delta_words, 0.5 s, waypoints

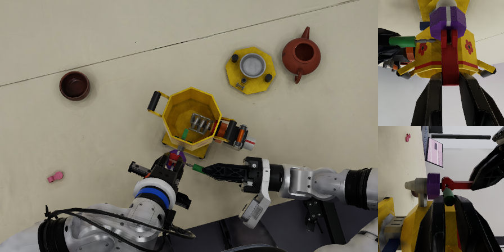R 35 713 74, -99 0 10, 0 -100 -1, 10. L -27 668 88, 24 71 66, -93 -2 37, 15. Camera 833, 0 98 21, 100 0 0

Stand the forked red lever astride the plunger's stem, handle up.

R away 1 tipaway 0 close 10 L down 1 away 1 tipaway 0 close 15
